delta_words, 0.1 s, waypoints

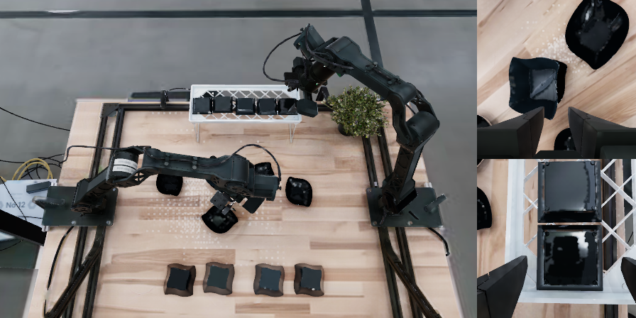R 162 865 588, -42 91 0, 0 -1 100, 70. L -19 942 344, -5 94 34, 78 25 -58, 25. Camera 1049, 0 91 41, 100 0 0

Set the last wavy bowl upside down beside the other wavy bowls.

R left 8 up 22 near 10 tipaway 1 tipleft 1 open 9 L left 1 near 1 tipaway 0 open 1
